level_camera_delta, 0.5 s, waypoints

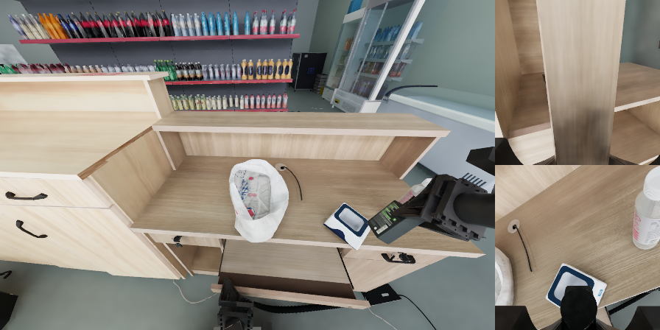R 378 317 189, 1 71 70, 85 36 -38, 32. L -83 619 118, 6 34 94, -4 94 -34, 48. Camera 493, -1 62 78, 100 2 0

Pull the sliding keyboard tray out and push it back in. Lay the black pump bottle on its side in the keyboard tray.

R457496442499505525490 L496504452498502500492
